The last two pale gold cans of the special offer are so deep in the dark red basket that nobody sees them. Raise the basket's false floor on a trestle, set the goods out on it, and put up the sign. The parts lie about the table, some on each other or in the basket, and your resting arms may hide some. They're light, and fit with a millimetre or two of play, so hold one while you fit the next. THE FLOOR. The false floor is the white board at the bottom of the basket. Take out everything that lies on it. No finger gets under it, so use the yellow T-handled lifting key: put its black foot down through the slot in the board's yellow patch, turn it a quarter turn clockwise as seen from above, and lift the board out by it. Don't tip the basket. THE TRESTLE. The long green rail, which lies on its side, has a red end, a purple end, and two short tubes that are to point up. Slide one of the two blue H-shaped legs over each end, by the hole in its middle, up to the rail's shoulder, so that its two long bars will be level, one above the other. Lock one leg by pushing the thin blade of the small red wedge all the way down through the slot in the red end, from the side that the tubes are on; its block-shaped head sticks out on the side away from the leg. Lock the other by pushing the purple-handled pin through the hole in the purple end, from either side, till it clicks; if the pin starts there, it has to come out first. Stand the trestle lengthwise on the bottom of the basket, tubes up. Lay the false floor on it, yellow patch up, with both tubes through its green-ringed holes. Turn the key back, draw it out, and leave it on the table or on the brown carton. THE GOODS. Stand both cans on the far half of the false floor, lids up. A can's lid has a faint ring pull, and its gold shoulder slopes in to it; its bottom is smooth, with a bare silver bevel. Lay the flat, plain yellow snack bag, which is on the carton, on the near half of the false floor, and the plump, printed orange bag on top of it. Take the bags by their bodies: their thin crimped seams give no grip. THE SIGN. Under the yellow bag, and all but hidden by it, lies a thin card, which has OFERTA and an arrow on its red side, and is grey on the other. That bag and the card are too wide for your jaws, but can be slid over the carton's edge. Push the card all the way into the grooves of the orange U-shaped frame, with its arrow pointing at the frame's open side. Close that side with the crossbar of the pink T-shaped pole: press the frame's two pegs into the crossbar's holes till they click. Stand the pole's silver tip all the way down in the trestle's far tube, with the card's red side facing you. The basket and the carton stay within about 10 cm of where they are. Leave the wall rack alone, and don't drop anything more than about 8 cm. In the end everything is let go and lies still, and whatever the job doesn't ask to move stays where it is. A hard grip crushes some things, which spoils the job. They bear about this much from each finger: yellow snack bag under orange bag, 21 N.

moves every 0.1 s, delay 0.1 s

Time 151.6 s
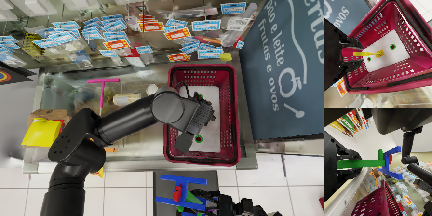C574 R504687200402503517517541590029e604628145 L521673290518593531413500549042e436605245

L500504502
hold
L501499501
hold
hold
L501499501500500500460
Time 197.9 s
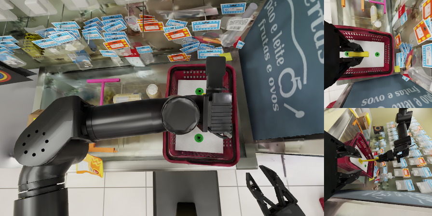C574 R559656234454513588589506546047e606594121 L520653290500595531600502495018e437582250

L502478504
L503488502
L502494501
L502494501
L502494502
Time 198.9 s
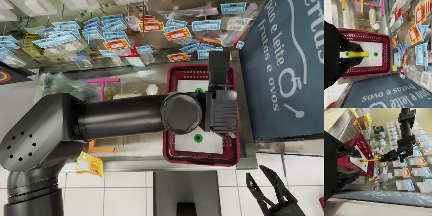C574 R559656234454513588589506546047e606594121 L520647291499595532600503494018e437576250

hold
L500486500
L500472500
L499466505504491490490
L497470507507482481490e467492495
L488479508506479477490e458500493
L482484510506479477490
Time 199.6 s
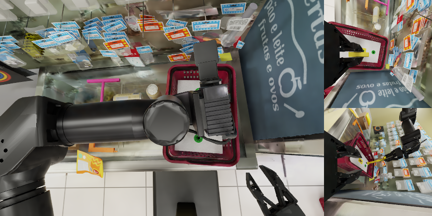C574 R559656234454513588589506546047e606594121 L520634293510592539598484511018e429574249

L477491512505478476490
L475498510503479475490
L471504510502479475490
L468506509502479475490
L465511506502479475490
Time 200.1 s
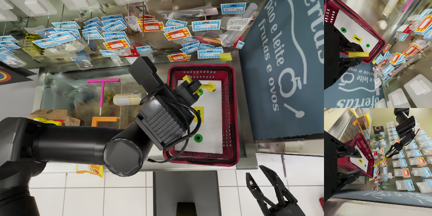C574 R559656234454513588589506546047e606594121 L508628300530577556570442542018e410585241

L463514504501479475490
L460519500500479475490
L458520499500479475490
L454525494499478475490
L451529491498478475490
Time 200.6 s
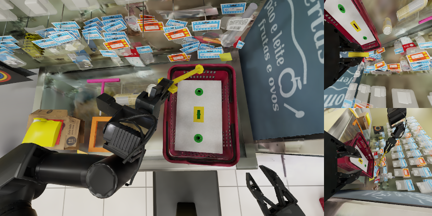C574 R559656234454513588589506546047e606594121 L488632303536556574516418554018e396605225

L453533485497479477490e486554435
L452535482496480480490e491550429
L455538477496482482490
L455539475496483484490
L456540471497483486490
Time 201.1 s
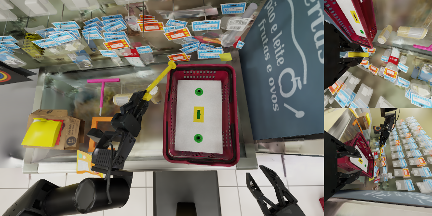C574 R559656234454513588589506546047e606594121 L465643298527543586466420550018e391627193

L456539468497483487490e510520414
L457544462496484488490e516513409
L454546459497484490490
L456550454497485493490
L458550453498485495490e527485422
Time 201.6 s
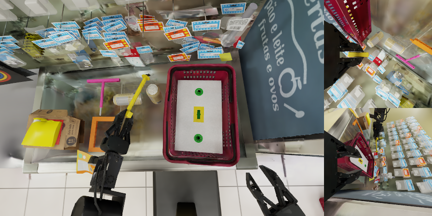C574 R559656234454513588589506546047e606594121 L443658283510537592438430535018e397632155

L463551451498486497490e531483430
L464551450498487498490
L470552450499488499490
L474552450501488501490
L482557453501489500490e530496474
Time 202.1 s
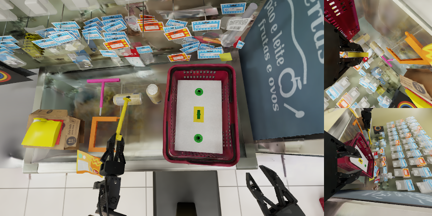C574 R559656234454513588589506546047e606594121 L427679262491533594429432517018e409625128

L488560458501490498490e533505483
L493559472501491496490
L497556485501493496490
L501541497501496498490
L502531501
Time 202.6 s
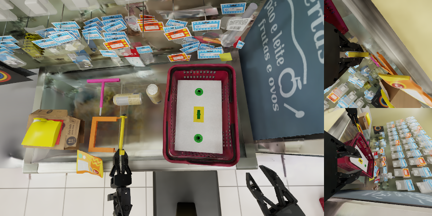C574 R559656234454513588589506546047e606594121 L422707247478532592425434505018e420629124

L503516503
L502508502
L503504501
L503504500
L503501500
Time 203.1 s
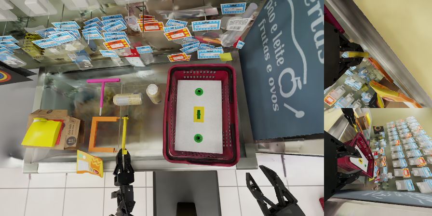C574 R559656234454513588589506546047e606594121 L422714247477531592425434504018e422633128

L502500500
L502500499
L503500499
L503500499
L502500499
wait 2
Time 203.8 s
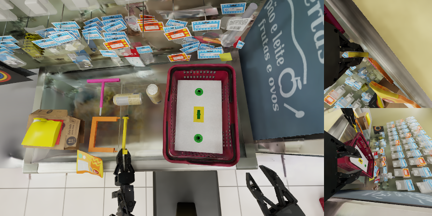C574 R559656234454513588589506546047e606594121 L422715248477531592425434504018e422633129

L501500500500500499526
L501500500500500500526
L500501499500500500522
L499501499500500500509
hold
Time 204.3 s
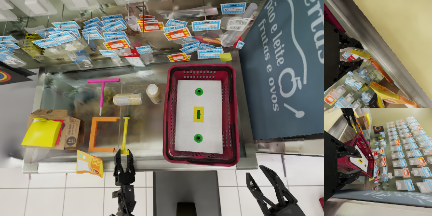C574 R559656234454513588589506546047e606594121 L422714248478531592425434504041e422633129

hold
hold
hold
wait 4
L503496487500500500516
L506491474500500500516
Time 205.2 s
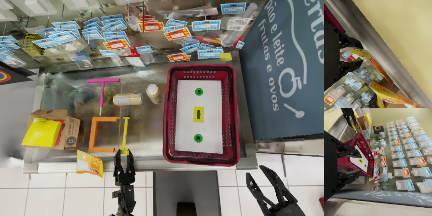C574 R559656234454513588589506546047e606594121 L422714247477531592425434503045e422632127

L508486461497503503512
L509481456494506506505
L504479468492506509500
L500479482491506510500
L494471502490507514500
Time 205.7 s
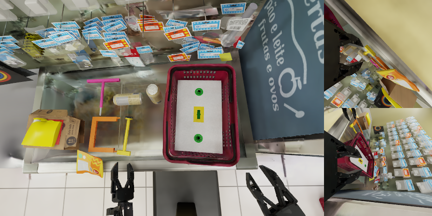C574 R559656234454513588589506546047e606594121 L425706232480536591432428514059e419620118

L489467512488508517500
L485463528489506518500e494500503
L482465537489504518500e495517514
L479466548492500515500
L480467554493499514500
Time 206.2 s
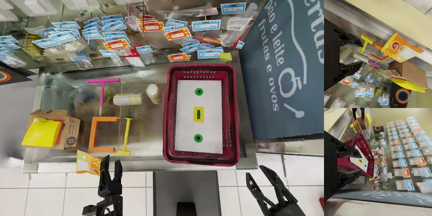C574 R559656234454513588589506546047e606594121 L416692241475552582459418540059e414619120

L479470556494497511500
L478472558496496508500
L473476559497494505500e497537563
L468476560498492504500e501531564
L462478557499489501500
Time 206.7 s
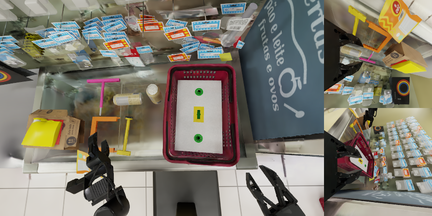C574 R559656234454513588589506546047e606594121 L402682264460559570468420550059e407637147

L459479556499488498500
L454481552500487494500
L451481550502486491500e505507555
L447486542501485486500e506503550
L446490537502484482500
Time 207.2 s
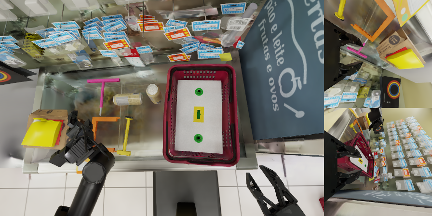C574 R559656234454513588589506546047e606594121 L379678287454568557449427545059e407643175

L441490530503484479500
L441493525503484476500
L436493516504484475500
L435494510505485473500
L435496501505486472500e483472535
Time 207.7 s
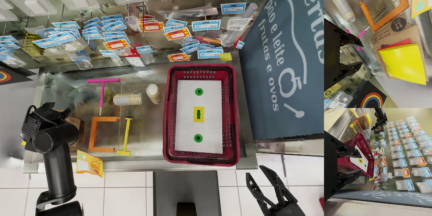C574 R559656234454513588589506546047e606594121 L351678297472582549414456525059e403637196

L437496496505487472500e478464534
L452497494506489475500
L461495493506491480500
L478496496504494486500
L488495498503496491500
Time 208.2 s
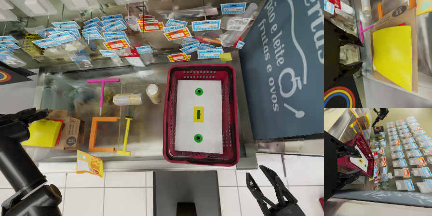C574 R559656234454513588589506546047e606594121 L327679293499584554400494506059e393622208

L497496502502499495500
L499498500
L501498502
L501499502
L501498501
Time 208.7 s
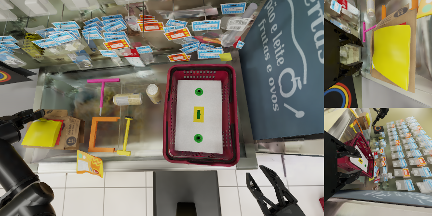C574 R559656234454513588589506546047e606594121 L325679293502583556400500504059e391618210

L501498501
hold
hold
hold
L503515496494499501500
L506529492488499501500
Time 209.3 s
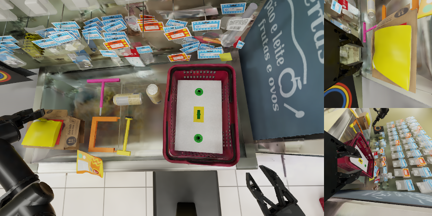C574 R559656234454513588589506546047e606594121 L325679293502584555400500504059e391617211

L506528496492500501500
L503520501
L501511496
L501504490
L499500483
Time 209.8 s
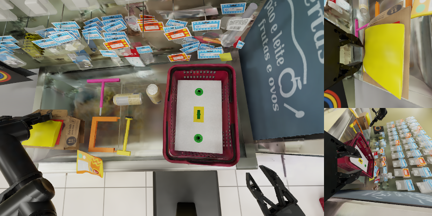C574 R559656234454513588589506546047e606594121 L326689290501588547400499503059e392617212

L500502479
L499502478
L499503476
L499503476
L499503476
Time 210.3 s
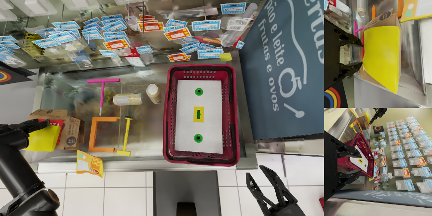C574 R559656234454513588589506546047e606594121 L326687281501588548400499503059e392624204

L500504485
L500504493
L501503498
L500502499
L500502499
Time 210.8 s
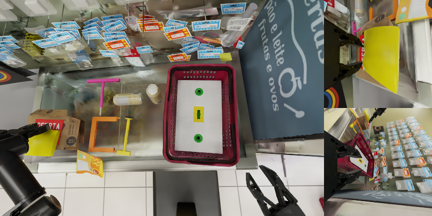C574 R559656234454513588589506546047e606594121 L326688277501588547400499503059e392626199

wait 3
L501497505500500500506
L501494511500500500506
L500489511500500500505
L498483508
L497469504503502506500
L497455503505505511500
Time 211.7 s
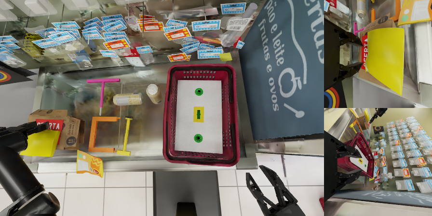C574 R559656234454513588589506546047e606594121 L326684279501588547400499503065e391625200

L495455495507507520500e500518459
L493459489509509527500e505524448
L493469477506510530500
L490475470505510531500
L488482463504510531500
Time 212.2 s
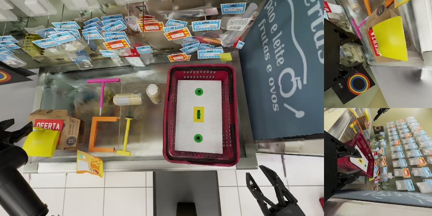C574 R559656234454513588589506546047e606594121 L322662276473575560411456514065e395634180

L486487456503509531500
L486497448502509530500
L485504443502510529500
L486515437501510526500
L487522436501510524500e523486445
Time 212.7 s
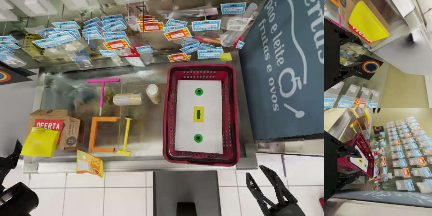C574 R559656234454513588589506546047e606594121 L315654255450546573454414522065e407639149

L491531439502510519500e515483457
L494536443504510515500
L501539455505511511500
L507542464505511508500
L516542481508511505500
